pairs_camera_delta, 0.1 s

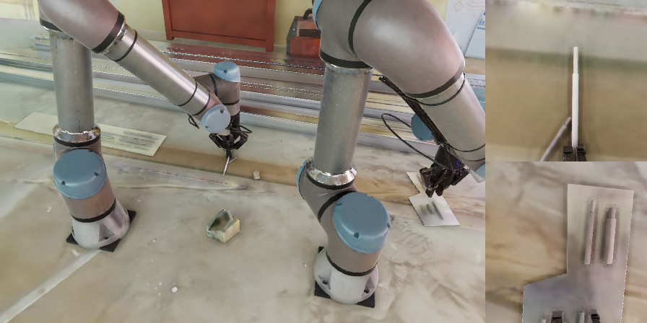R 555 87 1038, 0 76 65, 99 -7 9, 24. L -46 -28 1230, 0 76 65, -99 -11 13, 4. Camera 795, 0 -76 -65

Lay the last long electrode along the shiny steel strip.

R: position x=-6 y=-20 z=+3 rotation rx=+0.0 ry=-2.9 rz=-2.6 grip=-1 | L: position x=+1 y=-5 z=-4 rotation rx=+0.0 ry=+0.1 rz=-0.1 grip=-4
